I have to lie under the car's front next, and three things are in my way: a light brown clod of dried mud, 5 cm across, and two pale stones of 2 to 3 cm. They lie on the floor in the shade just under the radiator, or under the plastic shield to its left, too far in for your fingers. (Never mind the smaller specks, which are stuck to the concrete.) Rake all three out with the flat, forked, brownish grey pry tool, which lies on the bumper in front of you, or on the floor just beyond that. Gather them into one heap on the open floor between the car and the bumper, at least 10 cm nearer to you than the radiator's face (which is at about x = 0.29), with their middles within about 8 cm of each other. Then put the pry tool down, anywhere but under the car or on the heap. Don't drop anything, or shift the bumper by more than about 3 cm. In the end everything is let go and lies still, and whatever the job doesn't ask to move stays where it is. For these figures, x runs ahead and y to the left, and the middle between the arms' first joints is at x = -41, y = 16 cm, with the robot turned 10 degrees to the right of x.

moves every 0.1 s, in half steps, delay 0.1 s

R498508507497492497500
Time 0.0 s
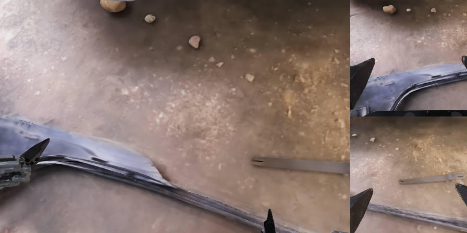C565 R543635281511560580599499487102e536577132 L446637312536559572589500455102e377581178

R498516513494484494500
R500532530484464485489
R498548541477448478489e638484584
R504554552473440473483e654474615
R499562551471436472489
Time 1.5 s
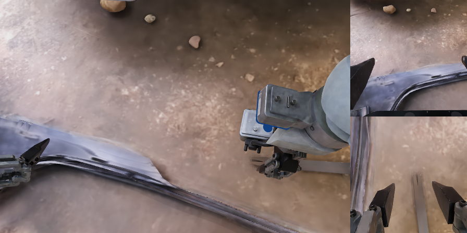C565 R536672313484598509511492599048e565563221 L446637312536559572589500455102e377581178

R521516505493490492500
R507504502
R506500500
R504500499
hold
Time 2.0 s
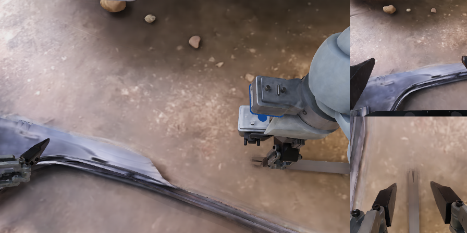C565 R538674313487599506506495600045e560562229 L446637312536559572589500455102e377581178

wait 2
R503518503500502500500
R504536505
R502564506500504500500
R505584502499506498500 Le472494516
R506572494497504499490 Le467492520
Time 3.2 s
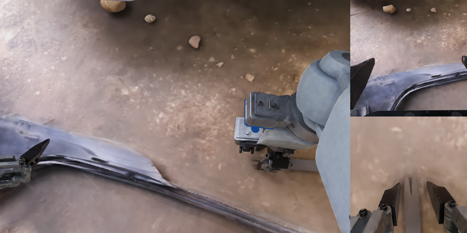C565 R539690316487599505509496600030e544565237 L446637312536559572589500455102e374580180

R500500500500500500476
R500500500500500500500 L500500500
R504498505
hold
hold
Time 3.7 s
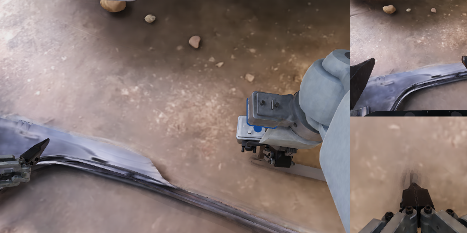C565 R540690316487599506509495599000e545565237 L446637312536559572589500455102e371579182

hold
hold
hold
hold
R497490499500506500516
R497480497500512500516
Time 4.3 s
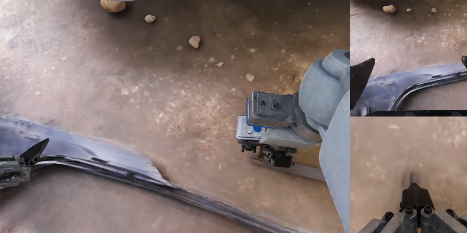C565 R540689316488599507510494599002e546565236 L446637312536559572589500455102e370579182

R494478496500520500540
R489482498499524503530
R487490498499514503519
R496496499501504502505
hold
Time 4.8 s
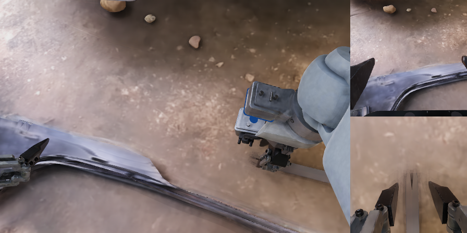C565 R539686316488599508523495597041e551566232 L446637312536559572589500455102e370579182

hold
hold
hold
hold
hold
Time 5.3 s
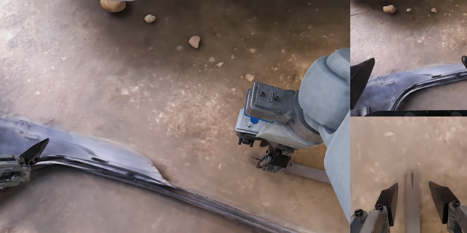C565 R540686316488599508524495597041e551566232 L446637312536559572589500455102e370579182

hold
R500506500
R502514499500504500500
R501520497500504500491
R501524496500504500491
R501520497500502500492
R499514498
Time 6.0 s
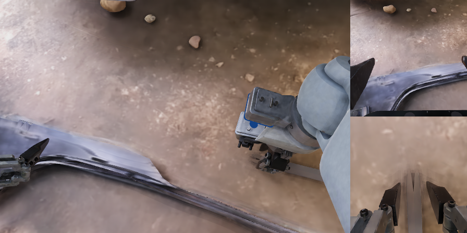C565 R540690315488599509526495596034e549567233 L446637312536559572589500455102e370579182

R500506500497500499467
R500502500499500498468e496496508
R503502501500500500478
R504502499500498500483
R504492499499500498483
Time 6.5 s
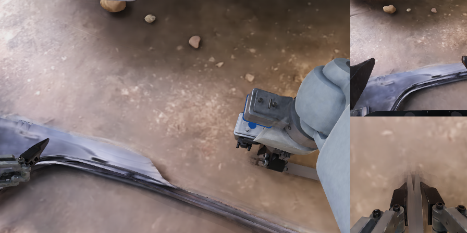C565 R539690315488599508526495596018e548566233 L446637312536559572589500455102e370579182

R502482499499500498483
R497456499
R492436501
R491432503
R484436508
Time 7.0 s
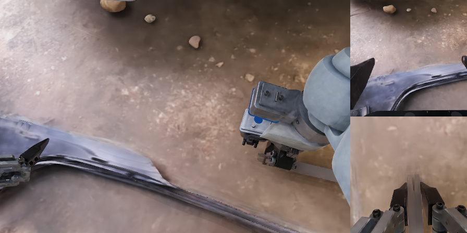C565 R541683314490599507527496596018e555565230 L446637312536559572589500455102e370579182

R486458509
R492482507
R494496502
R496496501
R496496501
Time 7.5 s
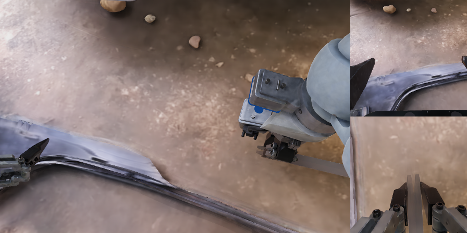C565 R540676315489599508526495596018e559563228 L446637312536559572589500455102e370579182

hold
hold
hold
hold
hold
R492478496499510509490 L500500500500500500460
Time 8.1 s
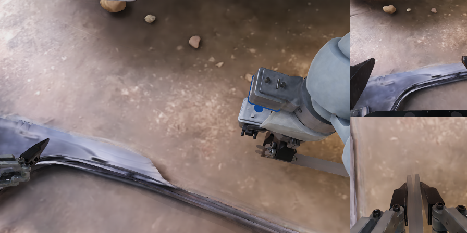C565 R539676315489599508526495596018e560563227 L446637312536559572589500455102e370579182

R485456495497520520490 L500500500500500500460
R473414490493538539490 L500500500500500500460
R459384485489550553490 L500500500500500500466
R459384491490554557490 L500500500500500500479
R456400497491554558490 L500500500500500500489e484496510
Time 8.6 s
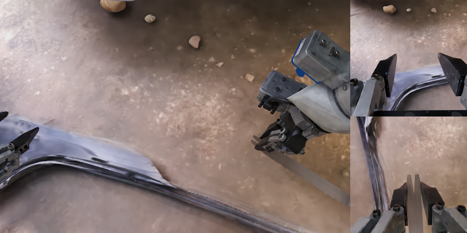C565 R532654312457590510556517581018e567564218 L446637312536559572589500455043e369578182

R457428498490554561490 L504502494502504499500e476490511
R465446502488556562490 L511504490504508499500
R469464507490556561490 L520516472505518496500
R470476511492554560490 L526524459507526495500
R466488518495554563490e454556442 L533536444511534494500
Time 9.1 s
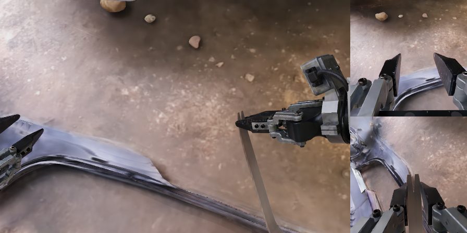C565 R523639314427561531567554550018e566572204 L450637310545555571585500447041e365576184

R468496522496554565490e442558444 L542538434514540493500
R473510525496554561490 L542546428513542493500
R471510532499556562490 L542546428512544492500
R470512536501554561490 L535540443513536493500
R476514538502554559490e406540481 L527534456511528496500
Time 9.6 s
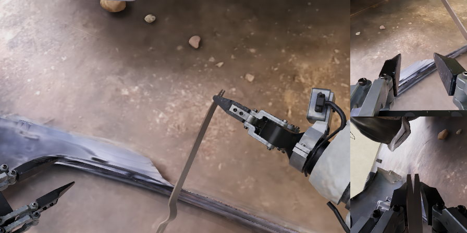C565 R515636323428518567543588522018e549586193 L462643294572540556560503420041e356571189

R483514529500540542490e441522489 L519522470505520496500
R483520512499522526490 L508516482502512499500
R494510506500510511490 L500508494
R498506501499504504490 L501504496
R504504499 L497504499
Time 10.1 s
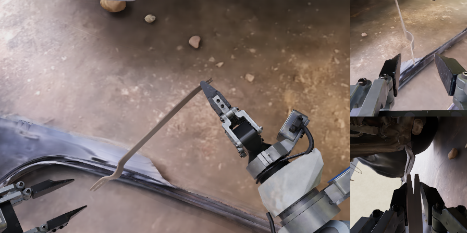C565 R511638329444500583522596515018e535591191 L466647288580537548549506413041e356572193

hold
hold
hold
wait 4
L515510514502500499495
L532522525502502499495
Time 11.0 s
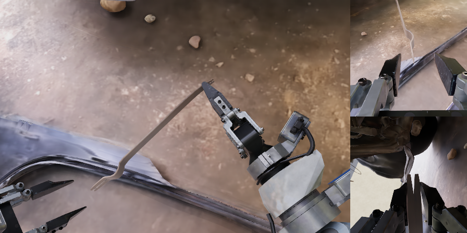C565 R511638329444500583522596515018e535592191 L466648288580537548549506413040e357573194

L547532536504502499488
L553540541504502501491
L542532529503500501486
L528518518500500500490
L511508507498500501474
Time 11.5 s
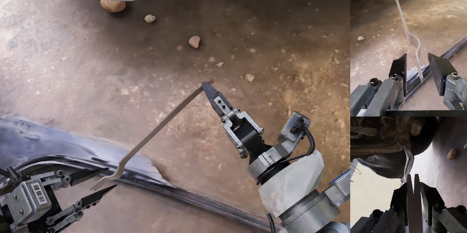C565 R511638329444500583522596515018e535592191 L476654296581535548548508413024e366581200

L505504502498500501478
L502502499500500500488
L501500502500500500495
L499500503500500500495
L499498503500500500495
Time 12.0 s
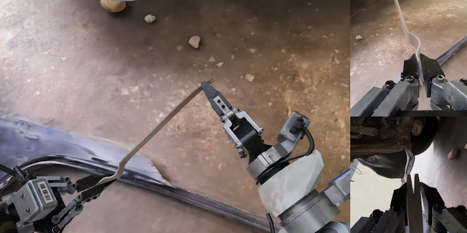C565 R511638329444499583522596515018e535591190 L477655296581535547548508413006e367582201

hold
R500502500500500500528
R500502500500500500528
R517500477500500500527
R533496456500500500510e541492455
R555498427496504482511e558486407 L497506516499498503495
R553502411493502462509 L494514532497496503495
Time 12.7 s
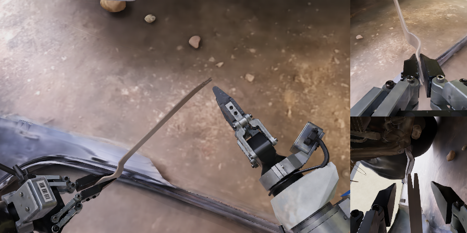C565 R519639321446504584527596512049e540589180 L477656297580536548548508413006e368583203

R542486411491504444517 L486530575491492505495
R540478422490508429513 L478548605488488508495
R531464425492508424519 L472552631488484513495
R530466423490508425513 L471556632485484512495
R528468424491508427519 L473552633487486511495
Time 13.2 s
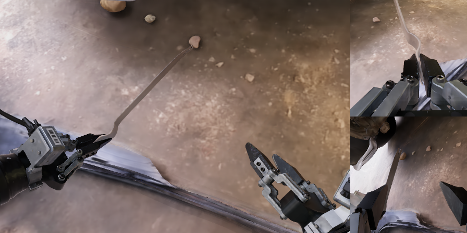C565 R532640302465540585574567499072e549582152 L473665319573546551556504417006e375587214

R529470426491506427513 L470554636487486511495
R528476429490506429517 L471550638487486511495
R524478430488508432511 L469548639487486511495
R509486448490504453511 L471542632488488508495
R499490467494502472506 L470542625490490508495
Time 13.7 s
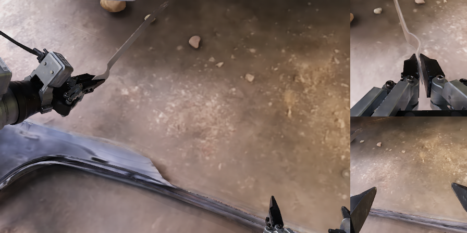C565 R542636282507560580599505487097e552572135 L465677356561558553566499425006e391587241

R502494487498500488500 L475534590492492507495
R492502494e511494500 L480526558494494506495
R496500499 L490518520
L496510501
L501504496
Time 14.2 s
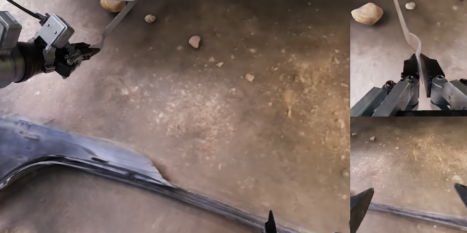C565 R543635280511560579599500487100e553570134 L462681371557562554569499428006e402582258

L502504495
L502504495
L501504496
L501504496
L501504497
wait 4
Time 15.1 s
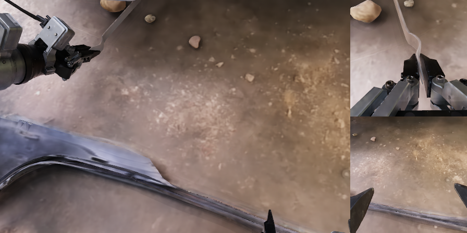C565 R543635281511560579599500487100e553570134 L462682370557563553569499427006e403582259

L502518499497498503495
L503538497495496504495
L511542494495496504495
L507540491495496504495
L517522483497502503495
L526510472497508503495
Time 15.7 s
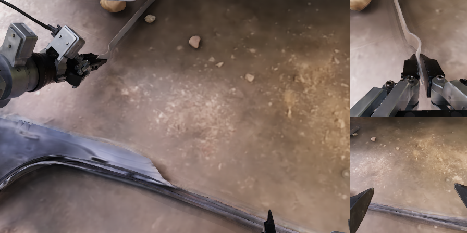C565 R543635281511560579599500487100e553570134 L464689369555565552570499428006e409580262

L530508464497512503495
L528506465499516503495
L523504469499516503495
L521504469499516503495
L523504470498516501495
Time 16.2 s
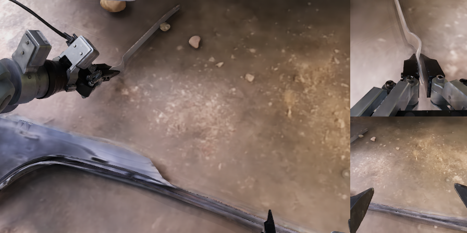C565 R543635281511560579599500487100e553570134 L472690361559567544560500420006e409581261

L524504472496516501495
L523504475497514503495
L525502476499514503495
L528502471499514503495
L530502466499512503495
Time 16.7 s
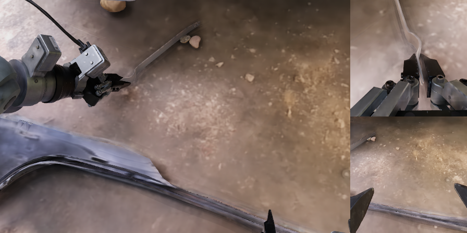C565 R543635281511560579599500487100e553570134 L477690355563568536550499414006e409580261

L530500464499514503495
L527502463499516503495e490500501
L524500466499516503495
L523502464499518504495
L526500461499520503495
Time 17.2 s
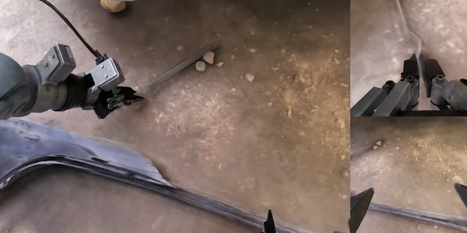C565 R543635281511560579599500487100e553570134 L484690347566570527539499408006e408581260

L526500459499520503495
L524500462501522504495
L523498462504524505495
L516500469511528507495
L515498476518532508495
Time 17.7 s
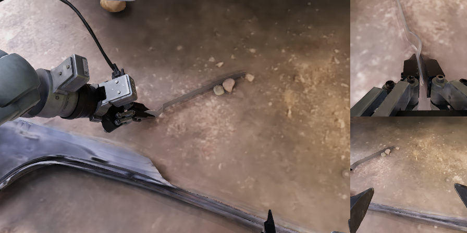C565 R543635281511560579599500487100e553570134 L490691337568572515520502402006e408581261

L510498480520534510495
L510498480522534509495
L508498474517530507495
L508498468510526505495
L506500470505518502495
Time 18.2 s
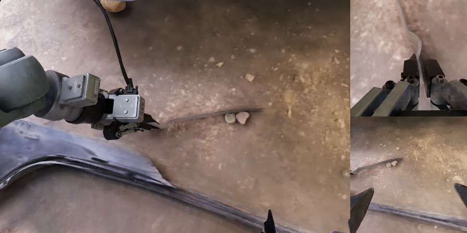C565 R543635281511560579599500487100e553570134 L492691330565575507489519402006e405579262

L505500477500512500495
L499474496e471490508
L493446515
L455438540497474499495
L425446550492446496495
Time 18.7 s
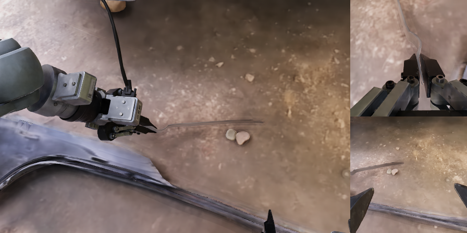C565 R543635281511560579599500487100e553570134 L489683331565575508491518402006e396579260

L382476544486430497495
L375486543485424495495
L373488548485420495495
L368488547484420497495
L373486548486424497495
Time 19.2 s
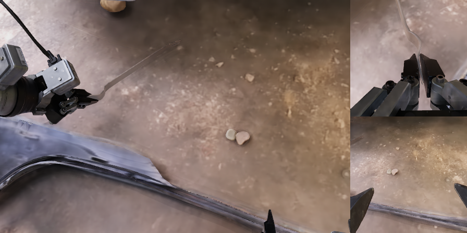C565 R543635281511560579599500487100e553570134 L456680344550578538557504418006e379582246

L375486549486426497495
L408492535490446497495
L444492522494464496495
L476496509497482497495
L492498503
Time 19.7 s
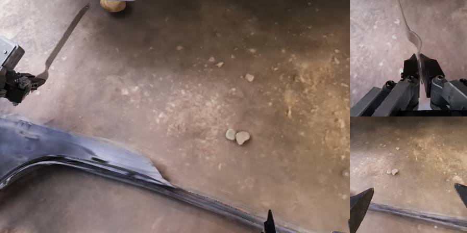C565 R543635281511560579599500487100e553570134 L436679351533580550585497447006e378585237

hold
hold
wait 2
L505504513
L511510526
L523522553504496501495
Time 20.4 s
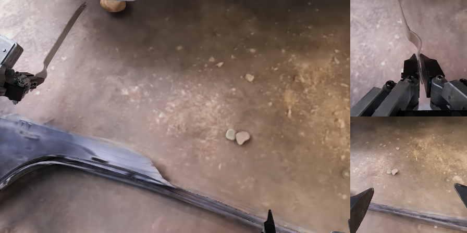C565 R543635281511560579599500487100e553570134 L436679353533580550586497449006e381585238

L531532574504494501495
L533540575502494499495
L525538576502494499495
L520534539
L525528506
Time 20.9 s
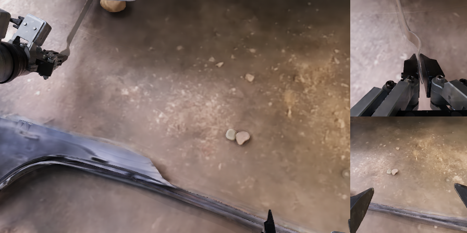C565 R543635281511560579599500487100e553570134 L446686370532578554588497452006e396584252

L530518489499506503495
L540506488499512503495
L536502489497520503495
L533502492496526501495
L524500496499530503495
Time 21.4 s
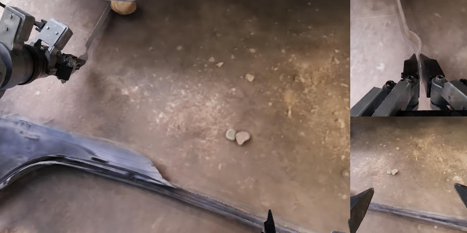C565 R543635281511560579599500487100e553570134 L454688367536579549583498444006e401583257

L514502497499530503495
L514502497499530503495
L514502497499530503495
L516502492499528503495
L517504488498526505495
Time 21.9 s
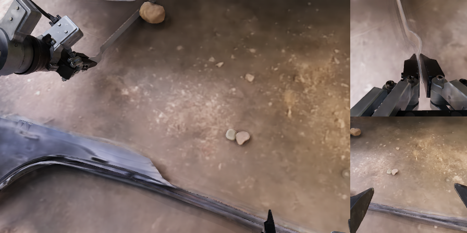C565 R543635281511560579599500487100e553570134 L460688366547580538564498424006e404577266

L520504480498524505495
L525504474499522503495
L526504467499522503495
L524504466497522503495
L526498465497524503495
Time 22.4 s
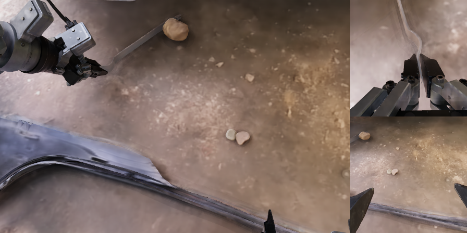C565 R543635281511560579599500487100e553570134 L466689360552581526548498412006e407573270

L525496468497524503495
L520490467496526506495
L518486468494526508495
L516484469494528508495
L515484471494528508496
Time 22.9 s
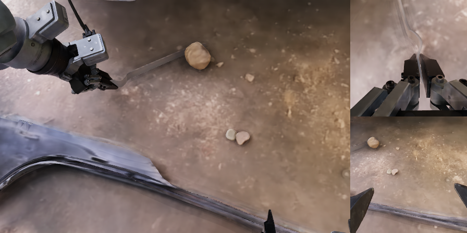C565 R543635281511560579599500487100e553570134 L471687351552585511527496404006e409572272

L515484471494526508496
L514486467494526508496
L511490466498526507496
L515494465499526504496
L514498457499524503496e488498502
